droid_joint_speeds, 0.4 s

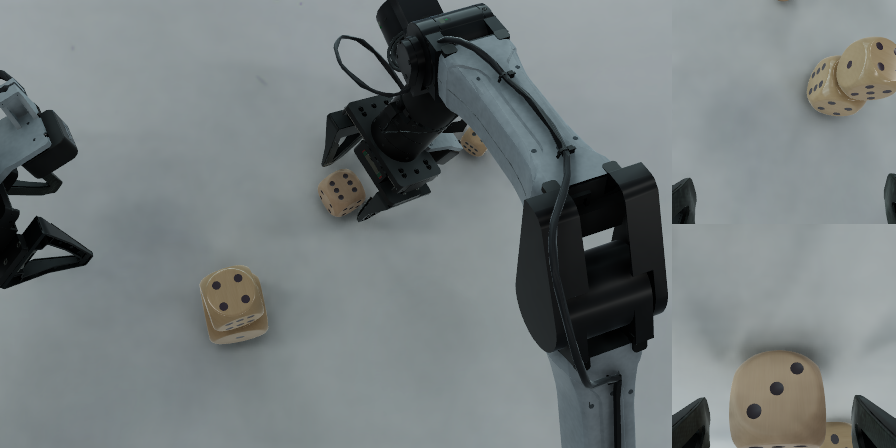R joints 18 136 109 -70 -29 77, 383 -98 34, -25 43 -87, -87 -50 0, 69. L joints -3 97 73 -62 44 52, 309 178 150, 2 -69 -72, -84 -40 36, 92. Camera 48 7 972, 29 -9 -95, -2 -100 9

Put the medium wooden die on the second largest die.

[0.01, 0.00, -0.03, 0.04, 0.00, 0.01, 0.29, 0.00, 0.00, 0.00, 0.00, 0.00, 0.00, 0.06]
